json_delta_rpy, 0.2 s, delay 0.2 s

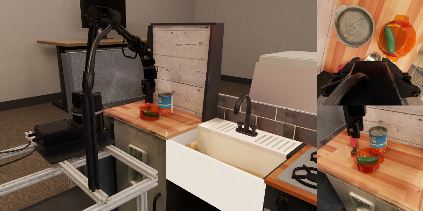R 316 92 93, 4 -10 -99, -92 -38 0, 41. Camera -329 -728 346, 62 73 -29, 76 -65 0

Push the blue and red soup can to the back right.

{"arm": {"position": {"x": 4.7, "y": 0.8, "z": 0.6}, "rotation": {"roll": -0.8, "pitch": 0.0, "yaw": -0.3}, "grip": 0.76}}
